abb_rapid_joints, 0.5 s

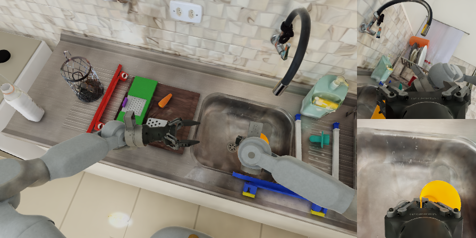R joints 14 62 -71 97 135 -14 74, 563 -83 98, 49 -9 -87, -1 -99 10, 4. L joints -1 -19 73 -93 -107 -13 60, 462 111 306, 25 -95 17, -86 -14 50, 97. Camera 173 102 1025, 40 11 -91, 27 -96 0
T_ROB_R: MoveAbsJ [13.6,62.2,-70.5,96.9,134.9,-13.5,73.5], vmax, fine, tool0;
T_ROB_R: g_MoveTo 4.0;
T_ROB_L: MoveAbsJ [-1.0,-19.0,72.8,-92.7,-106.9,-12.5,60.4], vmax, fine, tool0;
T_ROB_L: g_MoveTo 96.7;

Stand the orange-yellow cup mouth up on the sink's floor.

T_ROB_R: MoveAbsJ [14.9,63.4,-72.8,95.2,135.9,-13.2,72.1], vmax, fine, tool0;
T_ROB_R: g_MoveTo 0.0;
T_ROB_L: g_MoveTo 98.1;
